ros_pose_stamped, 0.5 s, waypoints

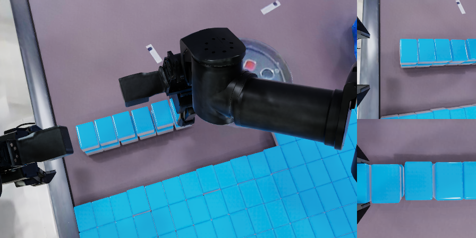R 475 -21 51, 0 12 -99, 100 3 0, 51. L 428 259 110, 23 -29 -93, -97 -1 -24, 66. Camera 158 64 925, 32 -8 -94, -25 -97 0
right_pose: {position: {x: 0.4755, y: -0.0214, z: 0.0512}, orientation: {x: -0.695, y: -0.717, z: -0.042, w: 0.040}}
right_gripper: {position: 0.0510}
left_pose: {position: {x: 0.4277, y: 0.2586, z: 0.1102}, orientation: {x: 0.683, y: -0.705, z: 0.190, w: 0.018}}
left_gripper: {position: 0.0656}

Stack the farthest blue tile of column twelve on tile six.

right_pose: {position: {x: 0.4734, y: -0.0196, z: 0.0482}, orientation: {x: -0.693, y: -0.718, z: -0.041, w: 0.043}}
right_gripper: {position: 0.0379}
left_pose: {position: {x: 0.4277, y: 0.2585, z: 0.1101}, orientation: {x: 0.683, y: -0.706, z: 0.189, w: 0.019}}
left_gripper: {position: 0.0661}
